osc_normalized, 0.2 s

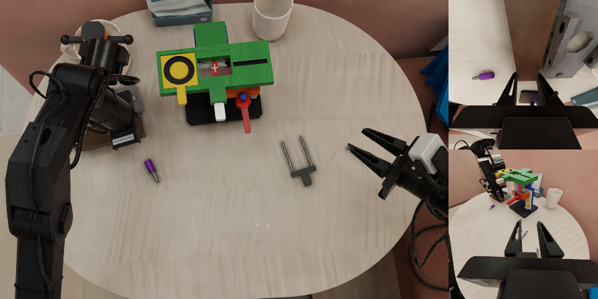R 356 -209 171, 66 72 -22, 74 -68 -3, 27. L 455 178 19, 4 -24 -97, 99 17 0, 36. Camera 159 26 910, 26 -1 -97, -6 -100 0

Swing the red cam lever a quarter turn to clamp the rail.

[0.027, 0.081, -0.021, -0.015, -0.002, 0.029, 0.29, 0.008, -0.002, 0.083, 0.002, -0.011, 0.001, 1.00]
